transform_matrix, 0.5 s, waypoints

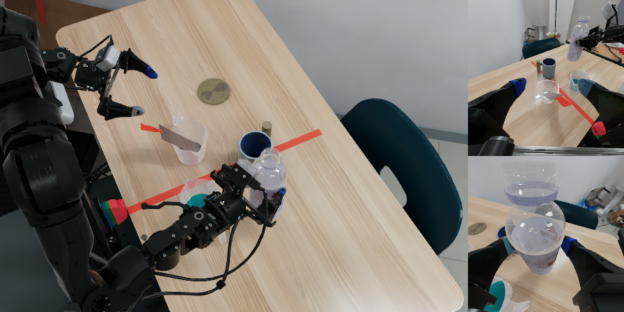R 374 -167 206, 90 32 -30, 35 -93 6, 72. L 222 123 234, 79 -57 -24, -59 -81 -1, 94. Camera 96 -607 1145, 22 47 -85, 91 -41 0
right matrix: 0.259 0.353 0.899 0.374 0.159 -0.934 0.321 -0.167 0.953 0.060 -0.298 0.206; gripper: 0.072
left matrix: 0.187 -0.590 0.785 0.222 -0.145 -0.807 -0.572 0.123 0.972 -0.007 -0.236 0.234; gripper: 0.094

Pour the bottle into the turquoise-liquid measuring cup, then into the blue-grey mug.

right matrix: 0.319 0.351 0.880 0.244 0.375 -0.900 0.223 -0.193 0.871 0.259 -0.419 0.189; gripper: 0.030
